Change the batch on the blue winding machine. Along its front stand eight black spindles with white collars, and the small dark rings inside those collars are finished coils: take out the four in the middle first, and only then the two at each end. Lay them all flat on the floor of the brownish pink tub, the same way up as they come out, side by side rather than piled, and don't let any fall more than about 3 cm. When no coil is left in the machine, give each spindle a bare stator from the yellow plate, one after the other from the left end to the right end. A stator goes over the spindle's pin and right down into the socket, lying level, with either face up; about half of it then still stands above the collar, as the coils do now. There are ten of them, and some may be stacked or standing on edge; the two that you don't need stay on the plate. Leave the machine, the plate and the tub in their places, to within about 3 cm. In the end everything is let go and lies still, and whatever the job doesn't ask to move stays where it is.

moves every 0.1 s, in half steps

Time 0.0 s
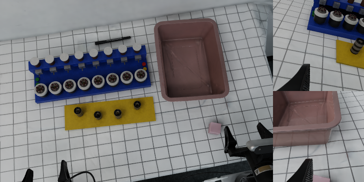C573 R580708285487538591599510510100 L437704258490536593596480519100

R489496504490494498494
R478492506483488495494
R460482517471478490486
R446476526464470487489
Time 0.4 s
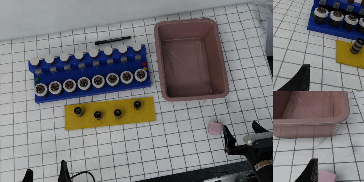C573 R577707286482551584598509516087 L437704258490536593596480519100

R433470542462466485484
R423468552463466483489
R410468566465466481485
R400470577467466479489
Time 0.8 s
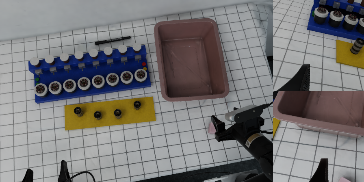C573 R563701295472570566594506534066 L437704258490536593596480519100

R387476582471466480485
R376480584476466479489
R367488580477468481486
R361496577481468482491
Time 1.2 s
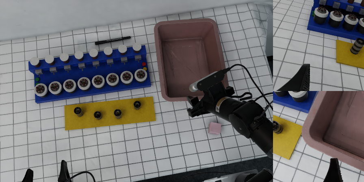C573 R542699309469582548587504550047 L437704258490536593596480519100

R356504570485468483491
R353508564487468483495
R349514553489470486500
R347520544489472486500
